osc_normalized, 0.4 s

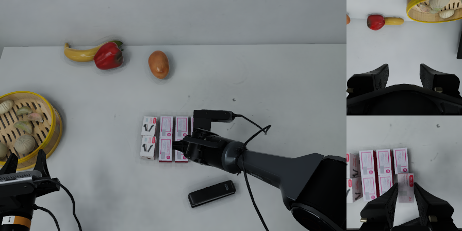R 285 -38 38, 34 -2 -94, -5 -100 1, 36. L 191 334 214, 96 16 -24, -16 99 0, 52. Camera 3 2 830, 43 4 -90, 3 -100 -3

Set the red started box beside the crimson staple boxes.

[0.019, 0.013, -0.069, 0.010, -0.001, 0.015, 0.33, 0.000, 0.000, 0.000, 0.000, 0.000, 0.000, -0.05]
